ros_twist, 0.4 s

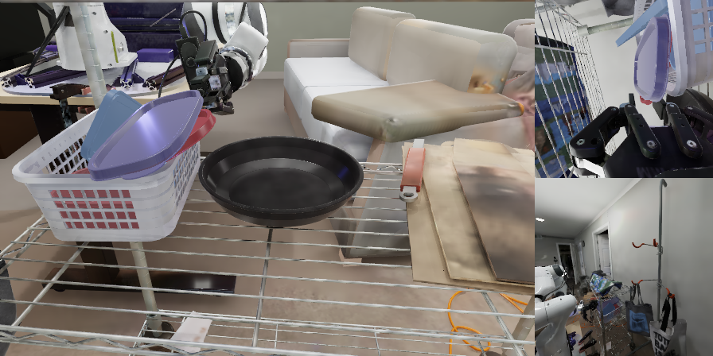R 365 -356 134, -17 -98 -1, 20 -2 -98, 31. Camera 494 -909 285, -3 87 -49, 100 4 1

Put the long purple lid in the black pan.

twist: {linear: {x: 0.000, y: 0.001, z: 0.001}, angular: {x: -0.01, y: 0.00, z: -0.01}}
gripper: {position: 0.000}
